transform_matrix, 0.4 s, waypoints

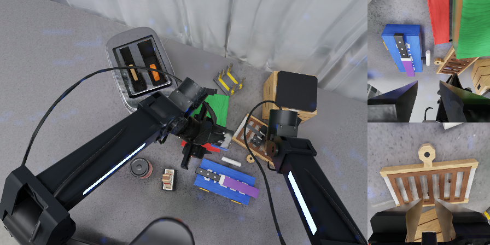R 444 -202 65, 29 -9 -95, 40 92 4, 20. L 369 -34 159, -5 -60 -80, 100 -7 -1, 34. Camera 245 5 797, 25 7 -97, 27 -96 0
right matrix: -0.869 0.398 0.295 0.444 0.389 0.917 -0.089 -0.202 -0.306 0.037 -0.951 0.065; gripper: 0.020
left matrix: 0.054 0.997 -0.050 0.369 0.799 -0.073 -0.597 -0.034 -0.599 -0.008 -0.801 0.159; gripper: 0.034

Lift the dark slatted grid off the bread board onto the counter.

right matrix: -0.880 0.319 0.352 0.455 0.296 0.948 -0.119 -0.202 -0.371 0.000 -0.928 0.057; gripper: 0.019
left matrix: 0.053 0.997 -0.051 0.369 0.799 -0.073 -0.596 -0.034 -0.598 -0.009 -0.801 0.159; gripper: 0.033
